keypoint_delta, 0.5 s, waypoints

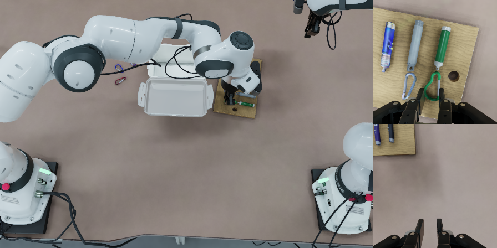R 457 964 804, 0 100 0, 20 0 98, 23. L 162 1098 593, 0 100 -1, 0 -1 -100, 25. Camera 1123, 1 91 41, 100 -1 0

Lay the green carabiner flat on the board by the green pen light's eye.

R500500500499500496501500505 L500504499499500488500501512
